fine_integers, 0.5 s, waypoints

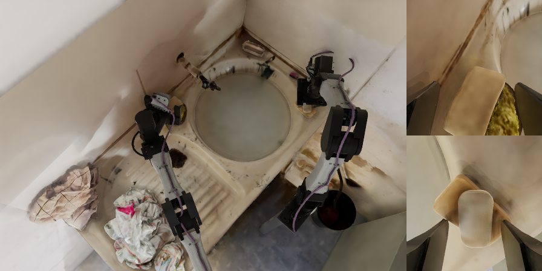R 228 -541 47, 19 -26 -95, -77 -64 2, 57. L 607 -163 92, 37 -92 -16, -93 -37 0, 83. Camera 122 173 1214, 25 -27 -93, -73 -68 0
22829,-54146,4733,26756,-12431,4304,5660,60712,-16348,9246,16208,-10968,13840,8273

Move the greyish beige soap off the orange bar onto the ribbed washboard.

23191,-54460,5257,26692,-12469,4438,5574,60982,-15863,6836,16517,-10818,13559,8162
